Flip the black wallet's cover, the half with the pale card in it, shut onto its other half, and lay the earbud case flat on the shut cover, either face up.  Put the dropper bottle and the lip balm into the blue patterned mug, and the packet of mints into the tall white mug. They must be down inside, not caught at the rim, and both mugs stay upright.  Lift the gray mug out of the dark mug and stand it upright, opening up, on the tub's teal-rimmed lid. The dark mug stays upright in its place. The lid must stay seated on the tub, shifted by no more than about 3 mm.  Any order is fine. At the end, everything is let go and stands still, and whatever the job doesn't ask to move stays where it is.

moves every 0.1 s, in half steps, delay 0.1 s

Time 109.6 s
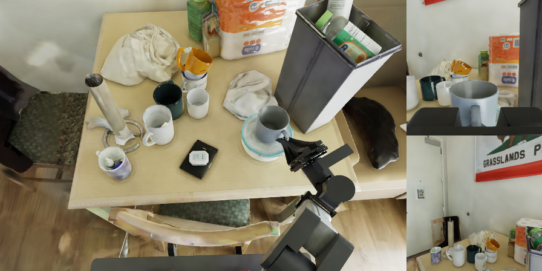C562 R556666337452489587587503549010

R497508502504492495490
R497508502502492496490
R496508501502492496490
R496506501499492496490
R496506501499492496490
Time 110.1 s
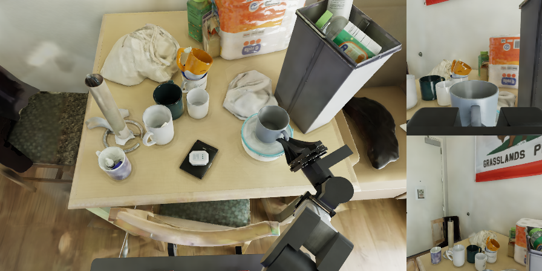C562 R556666337452489587587501549010

R496506501499492496490
R496506501499494498490
R494508499
R494506499
R496506498
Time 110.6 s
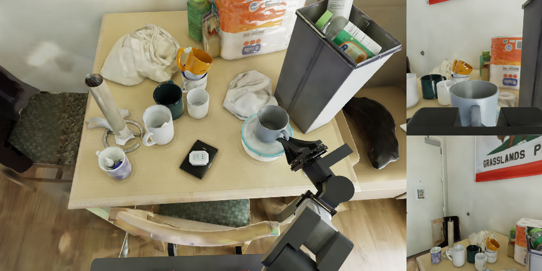C562 R556666338450489586586499551010

R496506498
R496506498
R496506498
R497506500
R497506500
R497506500
R497506500
R497506500
R497506500
R497504500
R499506498
R499506498
R499504498
R497504500
R499504498
R499504498
R499504498498500501532
R499504498498498501532
R499504498498500501528
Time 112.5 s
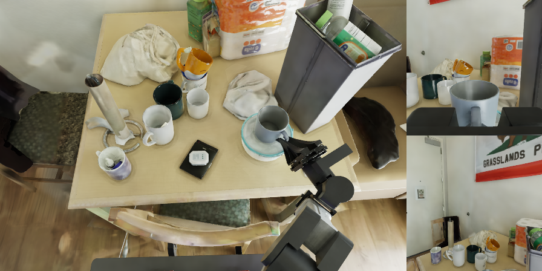C562 R555667337448489585585500552035

R501500502500502500507
R502494503
R504494502
R504494502
R504494502
